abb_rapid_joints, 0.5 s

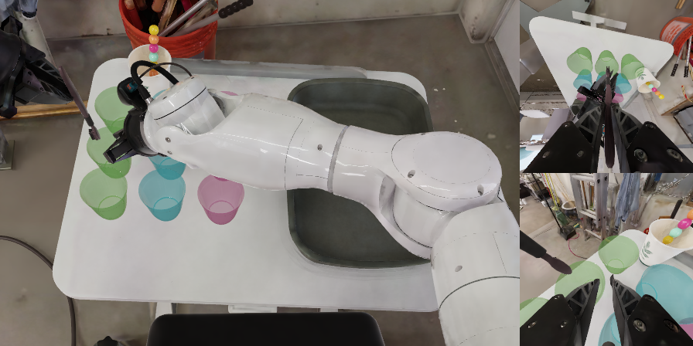R joints -17 -86 -6 -69 96 33 -24, 521 207 76, 43 51 -74, 71 -70 -6, 16. L joints 1 -27 -1 -73 141 -13 76, 487 256 228, 12 -61 -79, 99 15 4, 12. Camera -3 8 858, 50 -2 -87, 0 -100 3
T_ROB_R: MoveAbsJ [-16.9,-85.7,-5.5,-68.7,95.8,33.1,-23.7], vmax, fine, tool0;
T_ROB_R: g_MoveTo 16.1;
T_ROB_L: MoveAbsJ [1.4,-27.4,-0.6,-73.3,140.6,-12.7,76.0], vmax, fine, tool0;
T_ROB_L: g_MoveTo 11.8;

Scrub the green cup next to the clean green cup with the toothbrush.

T_ROB_R: MoveAbsJ [-17.4,-85.7,-5.7,-68.5,95.6,32.5,-23.2], vmax, fine, tool0;
T_ROB_R: g_MoveTo 0.0;
T_ROB_L: MoveAbsJ [7.1,-29.6,3.5,-71.5,138.9,-7.0,68.7], vmax, fine, tool0;
T_ROB_L: g_MoveTo 0.0;
